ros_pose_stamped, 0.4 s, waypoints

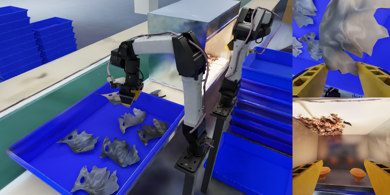R 103 -469 230, 83 -2 -55, 0 100 -4, 94. L 307 195 142, -1 15 -99, 24 -96 -15, 62. Camera -174 795 686, 46 -68 -56, -83 -56 -1
right_pose: {position: {x: 0.1028, y: -0.4693, z: 0.2296}, orientation: {x: -0.008, y: 0.882, z: -0.018, w: 0.472}}
right_gripper: {position: 0.0943}
left_pose: {position: {x: 0.3075, y: 0.1948, z: 0.1424}, orientation: {x: -0.990, y: -0.122, z: -0.003, w: 0.074}}
left_gripper: {position: 0.0621}

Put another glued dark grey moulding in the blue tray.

right_pose: {position: {x: 0.1028, y: -0.4693, z: 0.2297}, orientation: {x: -0.008, y: 0.881, z: -0.018, w: 0.472}}
right_gripper: {position: 0.0944}
left_pose: {position: {x: 0.3164, y: 0.3515, z: 0.1069}, orientation: {x: -0.988, y: -0.141, z: -0.028, w: 0.047}}
left_gripper: {position: 0.0524}
